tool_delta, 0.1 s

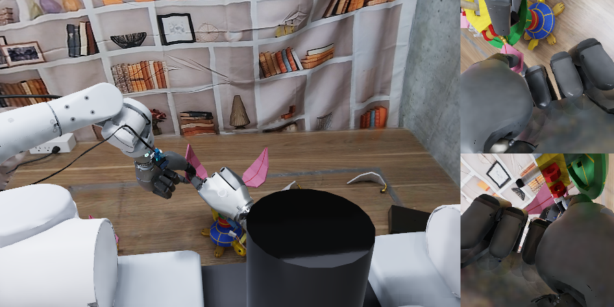R -63 613 690, -26 51 82, 49 80 -34, 8, tips -28 -163 222, -26 -179 224, -7 -148 128, 12 -151 122, 32 -151 116. L -95 619 734, 81 57 9, -58 79 21, 2, tips -34 162 223, -36 170 224, -12 147 136, 10 150 133, 29 151 125. Camera 813, 0 59 81, 100 0 0

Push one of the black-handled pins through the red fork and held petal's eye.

R491500494500499500492t500500500i500500500 L500500500500500500498t500500500r500500500
